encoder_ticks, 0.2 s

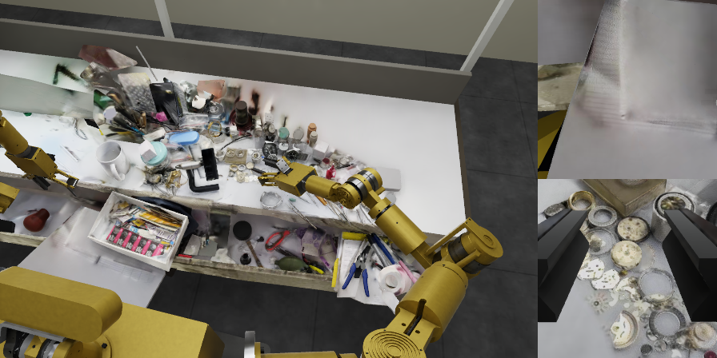R joints -36 46 31 -88 72 40 -10, 576 -93 71, 44 69 -57, 85 -53 0, 39. L joints 33 50 -62 -114 -77 136 -70, 354 480 66, 1 0 -100, 0 -100 0, 91. Camera -43 -263 1099, 49 11 -87, 23 -97 0
1643,2575,2402,1046,2865,2502,1939,39,2419,2619,1339,749,1169,3595,1247,91

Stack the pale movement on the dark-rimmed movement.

1640,2580,2402,1052,2863,2498,1937,35,2419,2619,1339,749,1169,3595,1247,91
